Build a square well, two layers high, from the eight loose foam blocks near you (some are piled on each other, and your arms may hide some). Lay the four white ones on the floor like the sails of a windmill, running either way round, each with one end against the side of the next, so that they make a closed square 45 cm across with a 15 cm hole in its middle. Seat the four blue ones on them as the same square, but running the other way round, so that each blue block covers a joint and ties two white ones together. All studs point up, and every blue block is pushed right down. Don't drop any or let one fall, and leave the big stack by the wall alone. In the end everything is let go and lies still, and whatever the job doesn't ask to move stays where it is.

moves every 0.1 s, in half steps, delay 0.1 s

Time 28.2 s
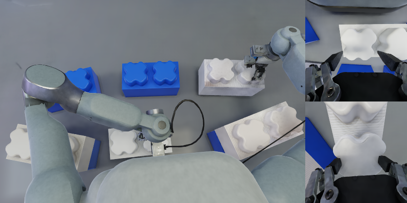C576 R626752352501600500502500600091e637643269 L507747269499600499401499487101e425643292

R409416448500442502490 L468496609502502500500e468448497
R411414448500442500490 L460498629
R414410453502442500490 L458498636502500500500
R412410453502442502490 L459496639
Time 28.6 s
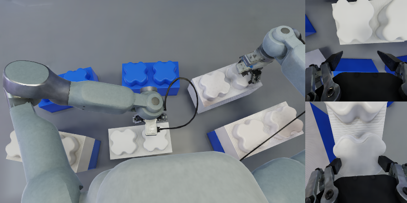C576 R608735340501600499459501591091e642635262 L501745289500600498400500492101e418634291

R412408455502446500490 L459498639504500500500
R410406458504450500490e504468500 L460500637
R403406462504452502490e499470510 L458504634502500500500
R406410460502454500490 L458508636
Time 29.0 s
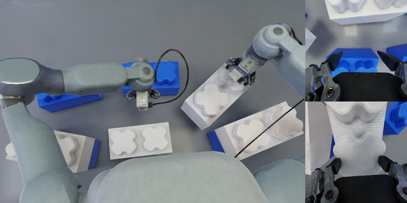C576 R592720331500600499431500573091e644630260 L494745311500600499400500494101e415630290

R402416460502456500490 L460514633502500500500e519520508
R396418459502454500490 L462516629e527528511
R404434452502448498490 L469520603
R411448444502444498490 L473516588502498502500
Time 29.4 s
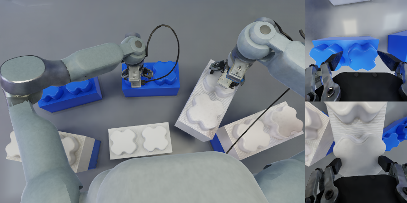C576 R570702321499600499410500544090e642622267 L485748339501600499400500496101e419632292

R428492440502444498490 L480512560
R444528442502444498490 L488508541
R457580451500454500490e481500530 L494504517
R460614464498462500490e474510539 L499502506
